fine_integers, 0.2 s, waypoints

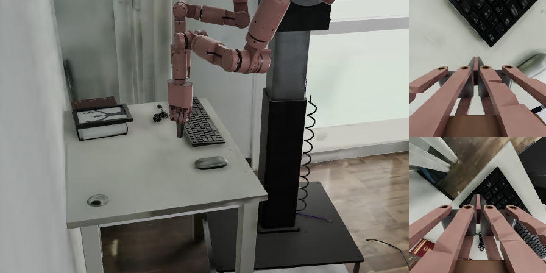R 367 -306 63, 0 1 -100, -81 59 0, 0. L 397 123 68, 1 0 -100, -81 59 -1, 0. Base. Head 0 52. Camera 477 1721 867, -9 -89 -45, -99 10 0
36698,-30555,6283,-14195,27937,73,0,39706,12270,6820,-14182,27932,-126,0,0,0,0,-2,9016

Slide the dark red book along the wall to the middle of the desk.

36685,-30558,6277,-14199,27952,78,0,39709,12258,6820,-14180,27933,-131,0,997,-164,129,0,8998
